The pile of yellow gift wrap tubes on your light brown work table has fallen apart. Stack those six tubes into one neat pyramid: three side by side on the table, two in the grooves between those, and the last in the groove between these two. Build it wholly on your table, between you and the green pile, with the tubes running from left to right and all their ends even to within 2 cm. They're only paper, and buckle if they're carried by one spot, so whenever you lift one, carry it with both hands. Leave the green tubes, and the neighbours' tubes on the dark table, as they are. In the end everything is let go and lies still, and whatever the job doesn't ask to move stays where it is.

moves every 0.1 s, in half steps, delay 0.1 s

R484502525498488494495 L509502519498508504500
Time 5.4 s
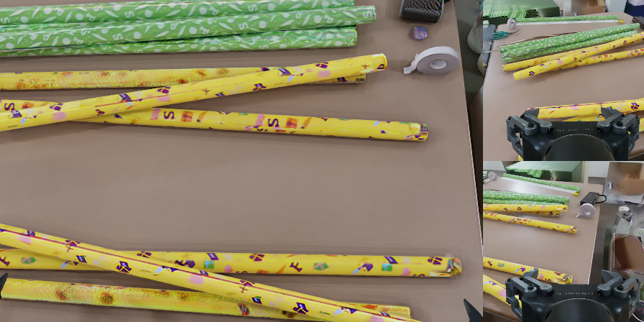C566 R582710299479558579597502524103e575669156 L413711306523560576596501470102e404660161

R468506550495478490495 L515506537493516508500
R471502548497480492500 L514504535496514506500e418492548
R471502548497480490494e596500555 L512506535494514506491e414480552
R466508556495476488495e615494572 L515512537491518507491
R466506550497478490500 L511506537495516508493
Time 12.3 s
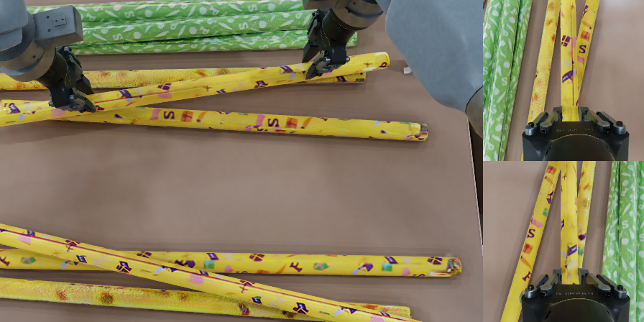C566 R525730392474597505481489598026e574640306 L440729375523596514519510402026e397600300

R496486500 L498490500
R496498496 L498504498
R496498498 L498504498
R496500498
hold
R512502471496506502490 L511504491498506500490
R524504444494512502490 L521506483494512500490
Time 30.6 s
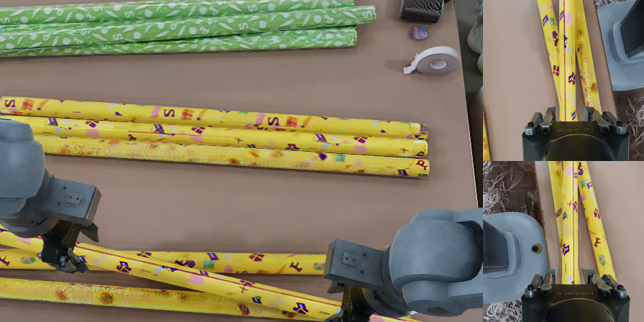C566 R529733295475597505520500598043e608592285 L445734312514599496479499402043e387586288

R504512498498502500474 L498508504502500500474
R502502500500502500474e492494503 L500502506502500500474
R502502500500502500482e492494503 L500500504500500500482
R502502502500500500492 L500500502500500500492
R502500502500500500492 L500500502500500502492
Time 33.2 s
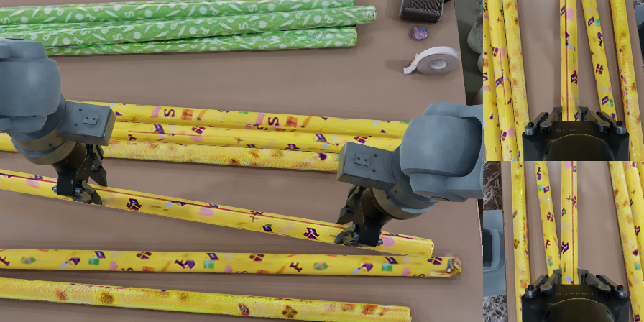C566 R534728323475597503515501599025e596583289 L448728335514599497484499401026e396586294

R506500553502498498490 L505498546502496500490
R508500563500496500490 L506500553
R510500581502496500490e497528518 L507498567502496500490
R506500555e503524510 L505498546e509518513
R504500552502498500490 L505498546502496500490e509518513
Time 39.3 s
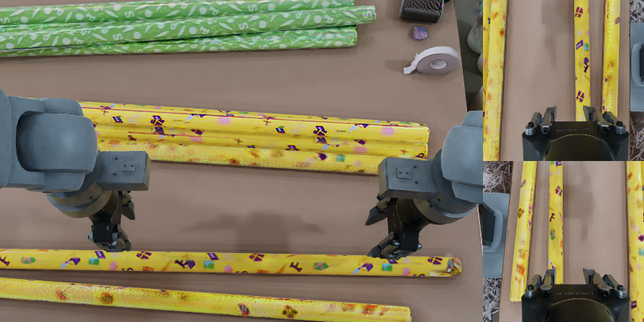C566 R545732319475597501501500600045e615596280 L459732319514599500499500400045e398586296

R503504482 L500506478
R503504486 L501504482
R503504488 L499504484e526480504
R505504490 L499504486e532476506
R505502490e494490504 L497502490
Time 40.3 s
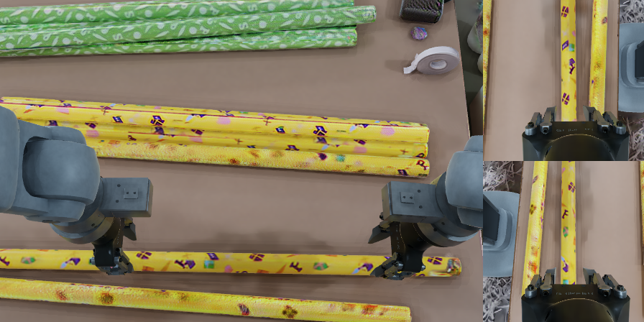C566 R546734313475597500500500600045e616595278 L460734313514599500500500400045e405582298

hold
hold
R502518500 L498518500
R502536500 L500536500
R502546496 L498544500
R502544498 L500540504
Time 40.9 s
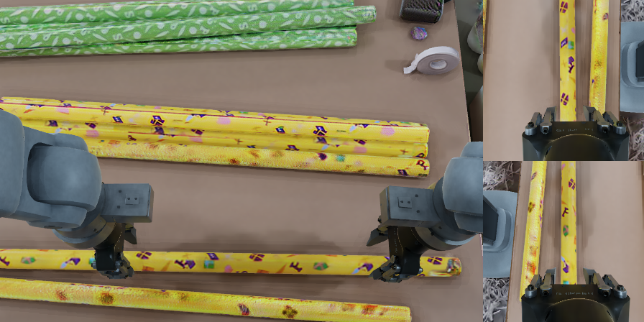C566 R546739313475597501501500600045e615597280 L460739313514599500500500400045e406584300

R502528500 L500526504
R502510502500500498472 L502510504500502500472
R500500504500500498472 L502500504500502498472e510496503
R498500502500500500480 L502500502500500498480
R498500502500500500492 L498500502500500500492
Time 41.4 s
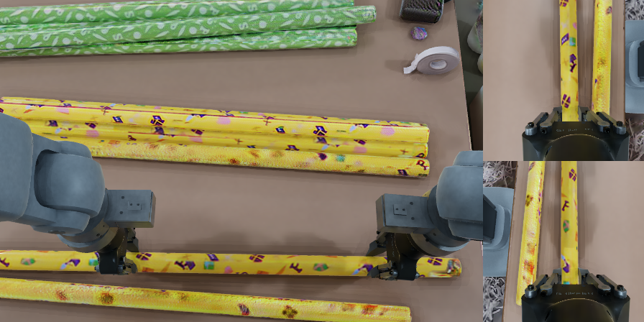C566 R547743313475597500501500600026e614600282 L460743313514599499499500400026e408587302

R500500500500500500492 L498500502500500502492
R500500500500500500492 L500500502500500500492
R500492500 L500492502
R500484500 L500484502
R500466500 L500466502
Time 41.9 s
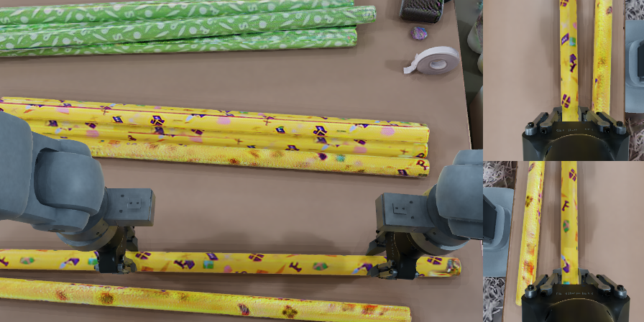C566 R546741314475597501501500600026e614599282 L460741313514599500499500400026e408585301

R500452498 L500452498
R500466498 L500468498
R500490496 L500490496
R500500494 L500500494
L500500496
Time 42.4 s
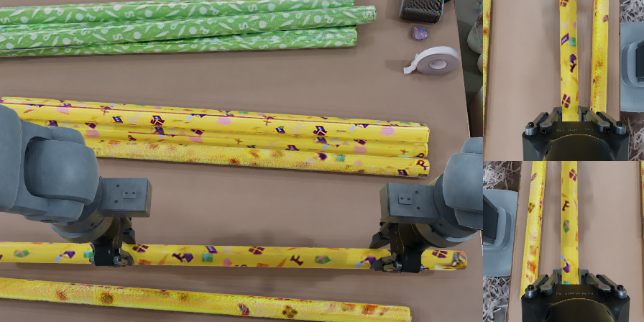C566 R546735314475597501501499600026e615595279 L460735314514599500499500400026e407581298

hold
hold
hold
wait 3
R496494526 L496494530
R490488553 L490488557500502500490
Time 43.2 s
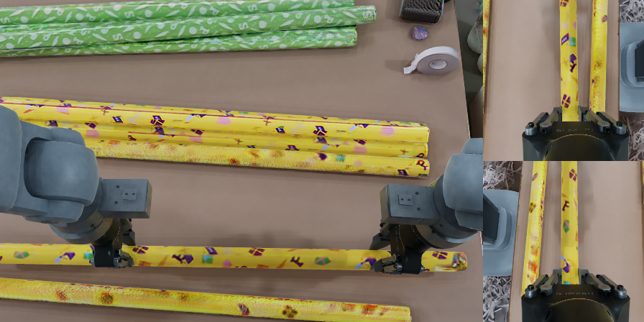C566 R546735313475597500501501600026e615595280 L460735313514599499499499400026e407581298

R492490554 L490490559
R492490554502502500490 L492490560
R490490557 L489488565
R489488565 L489486573504502502490
R489488565502502500490 L489486573
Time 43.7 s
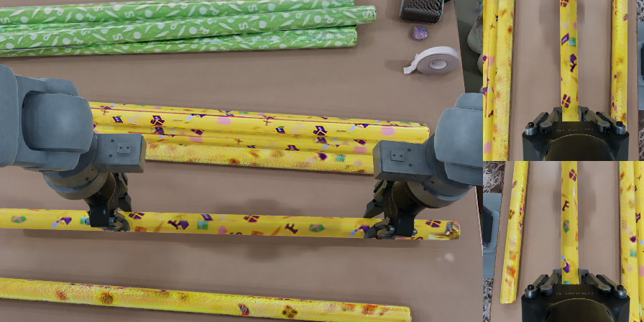C566 R544732326475597500502501600026e610595284 L458732327514599498498499400026e409580299

R489486565 L489486575502504500490
R489486565502504500490 L489488575e501514508
R489488565e483516519 L489488575e501516510
R489488567e481518521 L489486575
R489488565 L489486573502502500490
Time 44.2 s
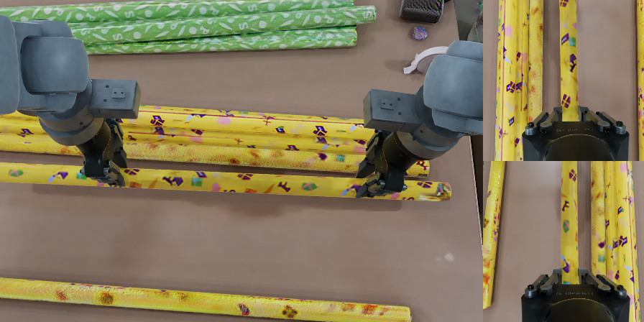C566 R542729341475597500504501600026e604596290 L455729343514599498496499400025e411582301

R489490567502502498490 L489490575
R490494563502504498490 L489494573
R490496559 L489494569504502502490
R495500540e489518513 L495496546
R498516522e495526510 L498514524e499524510
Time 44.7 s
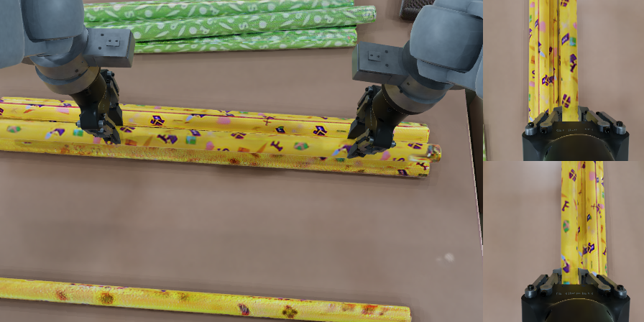C566 R539726356475597502505500600026e598599295 L452727360514599499495500400026e414587304

R499530508 L499528512e497530512
R500532504 L499530508
R499524508 L499522510
R499520508 L499518510
R499516508 L499514508
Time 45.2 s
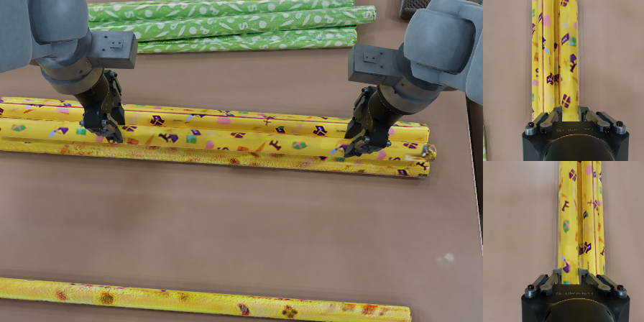C566 R539733357475597501506500600026e597604297 L452733361514599499494500400026e415591306

R500514506 L499512508
R500512506 L499510508
R500514506 L499512508
R500510504 L502508506
R502506506 L501504508
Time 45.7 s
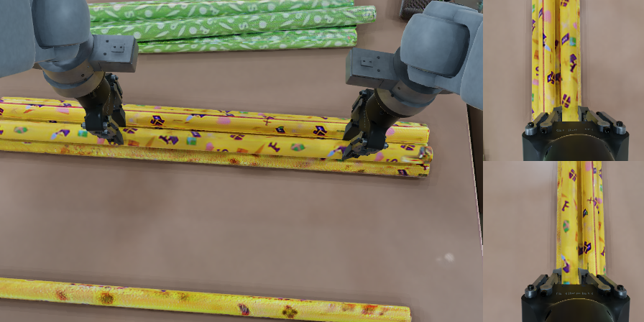C566 R539735357475597501506500600026e596606298 L452735362514599499494500400026e415594307

R501506508 L501504510
R500506506500500500514 L501504508500500500514
R500504502 L500502504
hold
R498500502500500500494 L502500502500502500494
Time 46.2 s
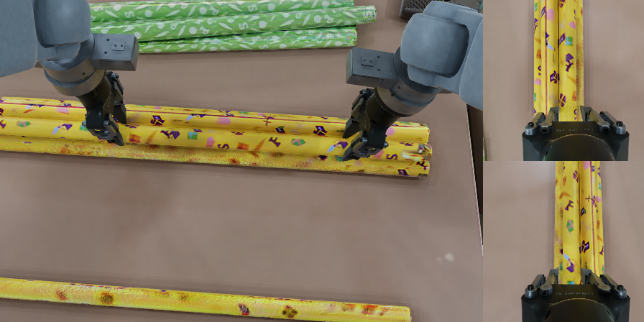C566 R539736358475597501506500600037e595607299 L452736363514599499495500400037e416595308

R498500502500500500491 L502500502500502500491
R498500502500500500493 L502500502500500500493
R498500500
hold
hold
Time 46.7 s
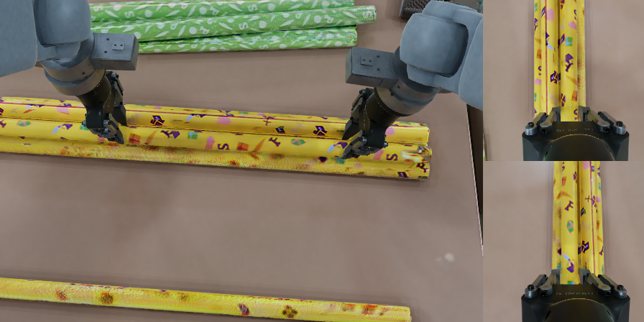C566 R539736359475597501506500600030e595607299 L452736363514599499494500400030e416595308

hold
hold
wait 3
R500494500 L500494500
R500486500 L500486500
R500470500 L500472500
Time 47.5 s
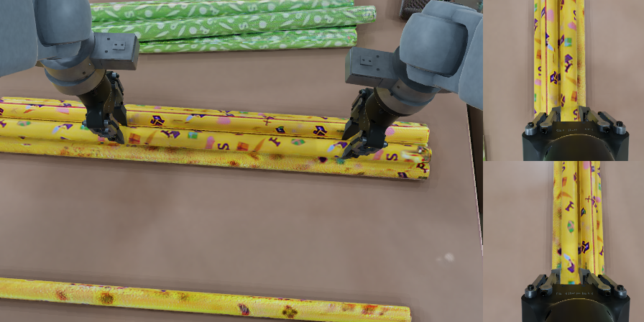C566 R539735358476597501506500600030e596605298 L452735363514599499494500400030e415593307

R502460502 L500462500
R496458478500500500511 L494460474500500500511
R491460451500500500511 L488462447500500500511
R489474459500498502508e530482476 L489478453500500500508
R489492453500500502508e530494478 L490498447498502500507
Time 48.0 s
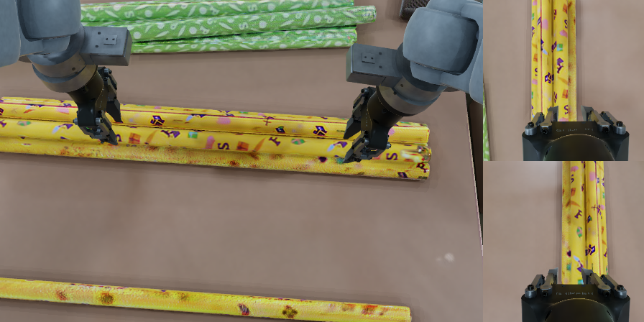C566 R537726352476597501505500600040e600600294 L451726357514599500494500400040e411586303

R488502439500500500506 L487506433500502500506
R483504421 L481508421e452488471
R489502449 L492506443e465496480
R491504449 L496506446
R490506441 L490504439
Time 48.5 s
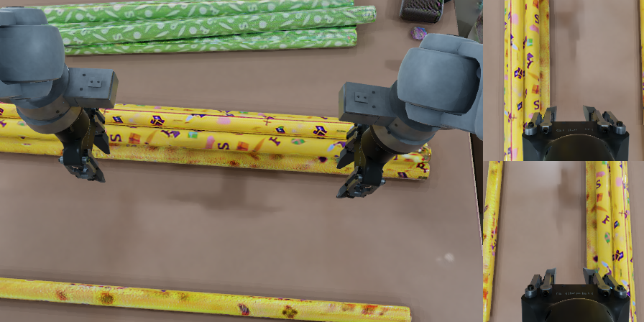C566 R535727340476597501505500600045e605599290 L448727345514599500494500400045e404583298

R485508423 L483508421
R490506447 L490506445
R489504449e500482494 L492506447
R490506441e501478492 L488506439
R487508423 L486510419e456504469
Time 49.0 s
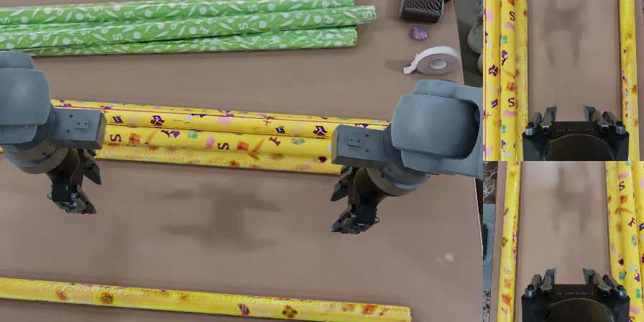C566 R532729326475597502506500600045e608598287 L445729331514599500494501400045e398580293

R492504447 L492506445e467506480
R491504449 L494506445
R490506441e494482498 L488504441
R485508427e488478501 L487508425
R494506447 L494504447
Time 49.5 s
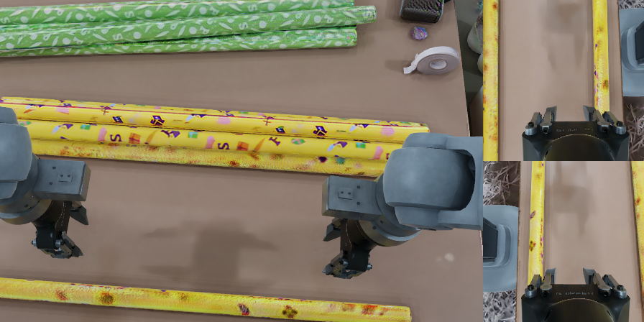C566 R529731311475597502506500600045e608596286 L442731316514599500494501400045e390580287

R495506460 L495506458
R494508466e483484509 L495508464
R495510464e475478512 L495508462
R498506472 L496506472
R500504478 L496504478
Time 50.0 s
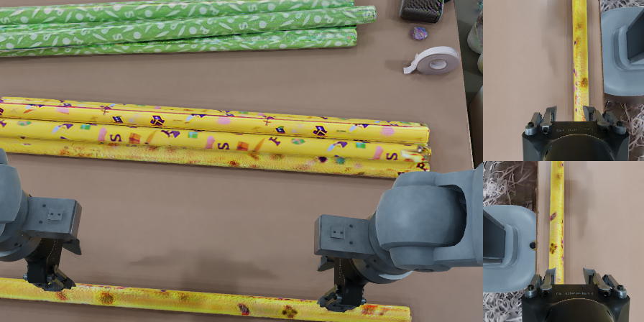C566 R527732302475597501505500600045e605593288 L440732306514599499494500400045e387581284

R497504482e479482509 L497504482e506494500
R499506484e471476512 L497502484e508492503
R503504488 L499502486
R501502490 L499502486
R499502488 L499502486
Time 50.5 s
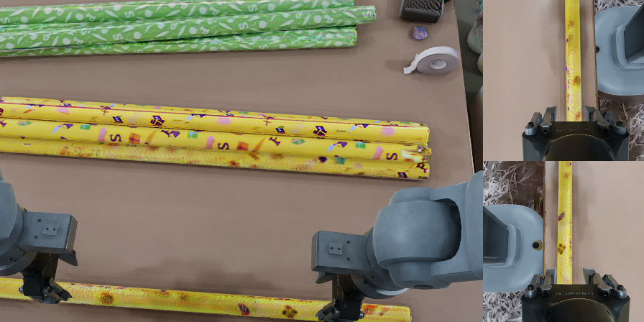C566 R526733298475597501505500600045e601590290 L439733303514599500494500400045e387580283

R499502488e477484508 L499502486
R501502492e477482508 L501502492
L500500496
hold
hold
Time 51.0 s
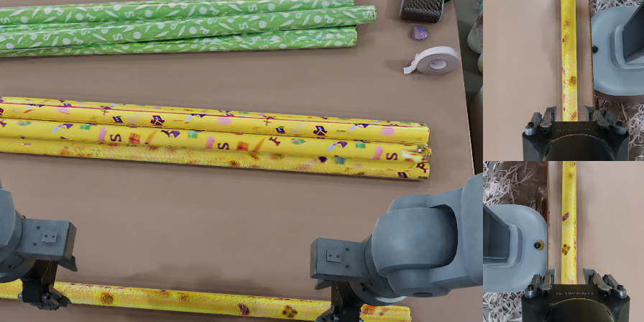C566 R526734296476597501505500600045e598589291 L439734301514599499494500400045e387581284

hold
R500518500 L500518496
R500536500 L500536498
R502548496 L500544498
R502546498 L500542502
R502528498 L500526502
R500510500500500500472 L502508504500500500472
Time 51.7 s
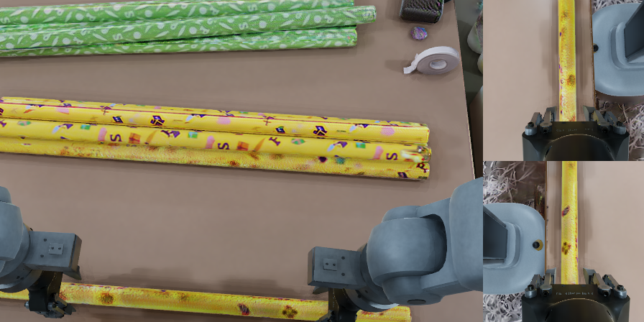C566 R526742296475597501505500600045e597594295 L439742300514599499494500400045e387587288

R500502502500500500472 L504500506500500500472
R500502500500500500480 L502500502500500500480
R500502500500500500492 L500500500500500500492
R500502500500500500492 L500500500500500500492
R500502500500500500492 L500500500500500500492
R500494500 L500492500
R500484500 L500484500
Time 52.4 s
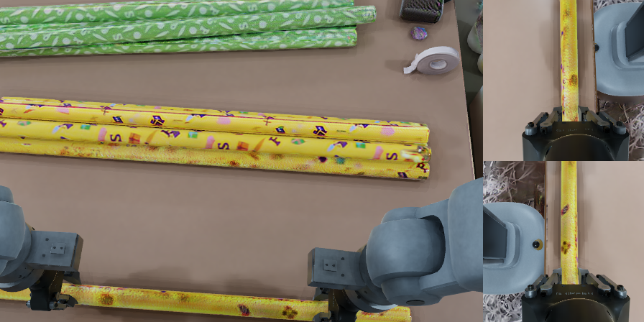C566 R526742296476597501506500600026e596595295 L439742300514599499494500400026e387587288

R500466500e497462488 L500466500
R500450498e499450480 L500452498
R500466500 L502468498
R500488498 L502490498
R500498496
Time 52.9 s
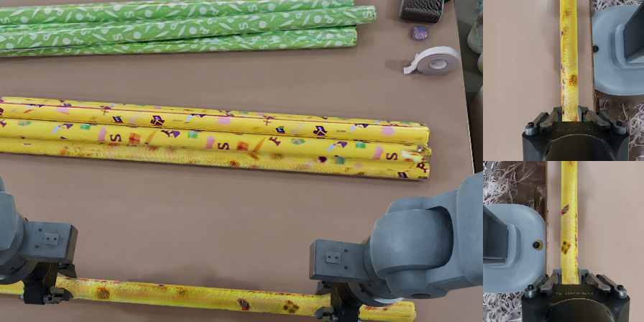C566 R526735297476597502505500600026e596588292 L439735301514599500494500400026e387581285

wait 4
R506494528 L506494526
R512488557 L512488557
R511488567 L511488567
R511488567 L511488567
R513488571 L513488569
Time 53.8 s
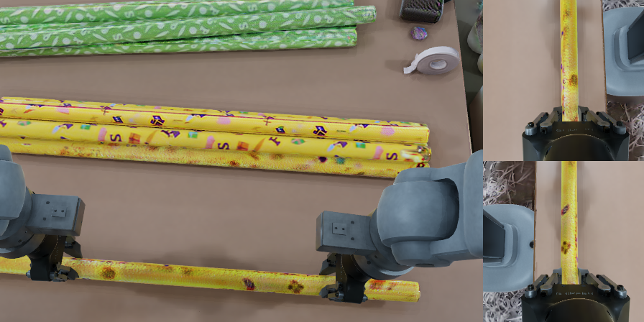C566 R528733305475597500505502600026e596586291 L442733310514599498494499400026e390581287

R514486581 L514486581
R515486579 L513486579
R515484579e506506500 L513486579
R514484581e508510501 L514486581
R513486579 L512484581e519514519
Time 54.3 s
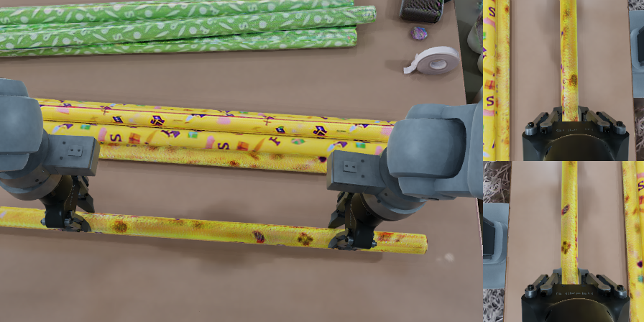C566 R531730322476597500505501600026e595585292 L445730326514599498494499400026e396581292

R513486579 L513484579e517516519
R515486579 L515486579
R515486579 L515486579
R515486579e497520510 L513486579
R515486579e499524510 L513484579
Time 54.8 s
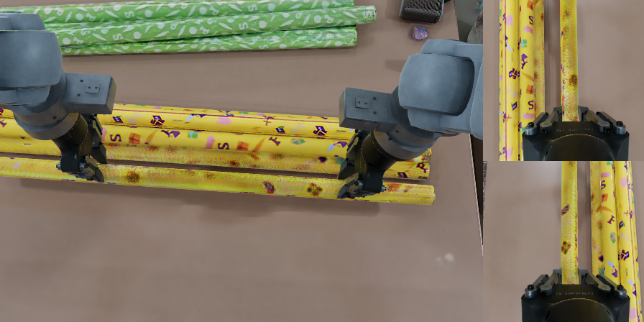C566 R535726340476597500505501600026e593586294 L448726344514599498494499400026e402583297

R513488577 L515484579
R515488575 L513486575
R513490567 L511488567e521524519
R508492553 L508490553e513522515
R505508536 L505506536
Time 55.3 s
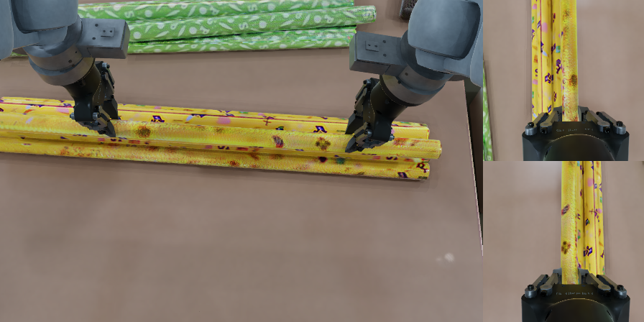C566 R538723356475597501505501600026e591591297 L451723360514599499494499400026e409587302

R504520526e499530510 L504520526
R505524518e501530510 L505522518
R503520516 L505516518
R503514514 L503512516
R503512512 L503510512
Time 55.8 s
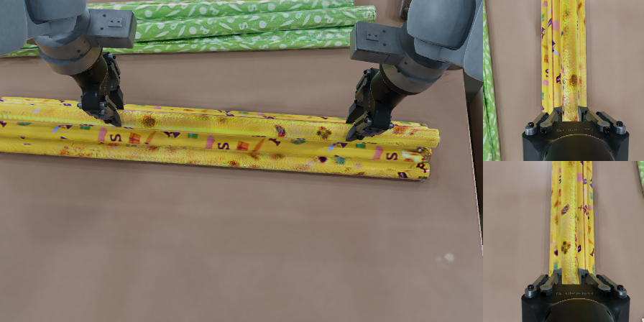C566 R539726361475597501506500600026e589596299 L452727365514599499494500400026e412592305

R503512510 L503510510
R502508506 L501506508
R500508504 L502506504
R500510502 L502508504
R502514502 L502512502
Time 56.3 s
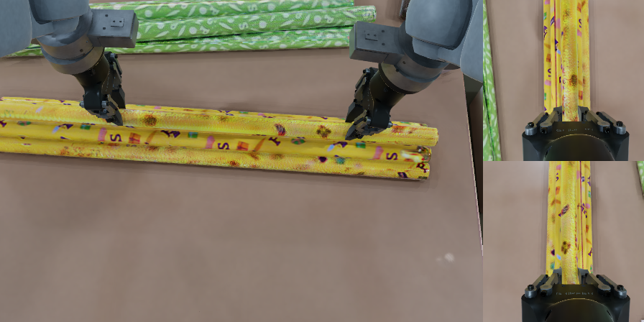C566 R539729362475597501506500600026e589598300 L452729366514599499494500400026e413594306

R502510502 L502508504
R502504504500500500540 L502502504500500500540
R502502504502500500540 L502500504500500500540
R500502502502500500540 L502500502500500500540
R500502500500500500540 L504502502500500500540
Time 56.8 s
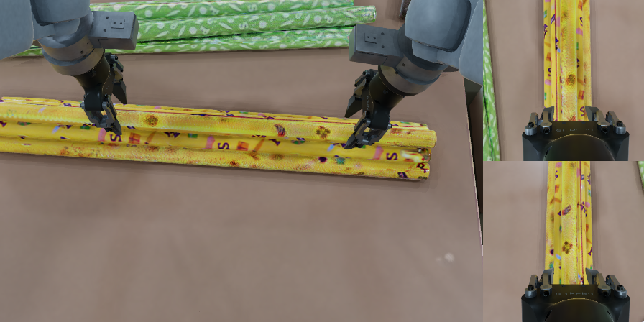C566 R539730362475597501506500600059e589599300 L452730367514599499494500400059e413595307

R502500502500500500537 L504500502500500500536
R500500502500500500524 L502500500500500500524
R500502500500500500510 L500500500500500500510
hold
hold
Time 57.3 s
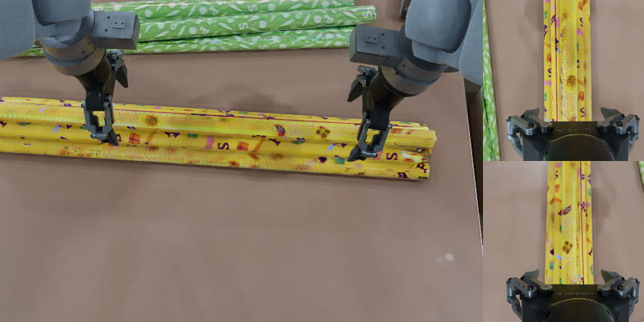C566 R539730362475597501506500600101e589599301 L453730367514599499494500400101e413595307

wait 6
R500522500 L502522500
R502540502 L502540502
R502546498 L502546498
R502526500 L500524502
R502520500 L502518502
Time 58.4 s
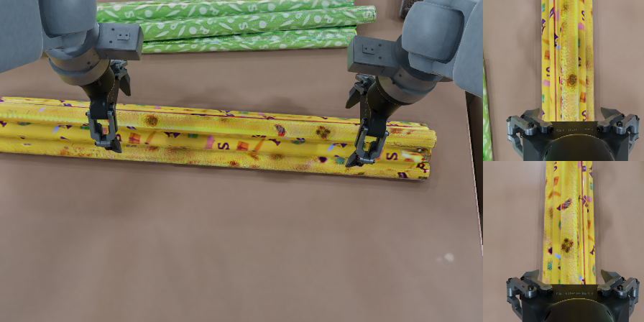C566 R539737363475597501506500600101e588603302 L453737367514599498494499400101e415599309

R500520502 L502520502
R500522498 L500524498
R500518498e506520500 L500518500
R500516500e508518501 L500514502
R498512500 L502512502
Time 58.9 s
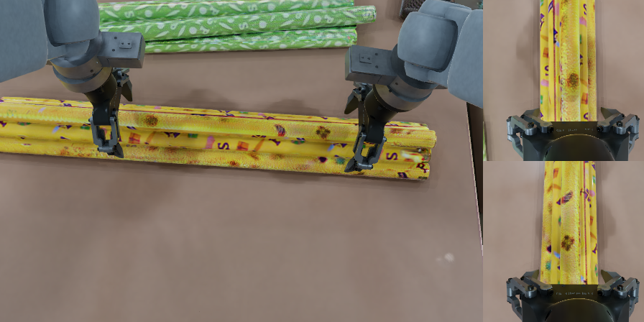C566 R540741363475597501505500600101e587607303 L453741367514599499494499400101e415603310

R500510500 L502512502
R500510500 L502512502
R500512500 L500512500
R498506500 L500506500
R498502500500500500486 L500502500500500500486
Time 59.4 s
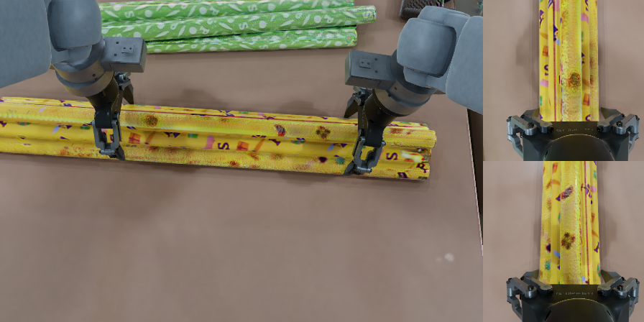C566 R540744363475597501506500600101e588610303 L453744367514599499494499400101e416605310

R498500502500500500486 L500500502500500500486
R498500502500500500490 L502500500500502500490
hold
hold
hold
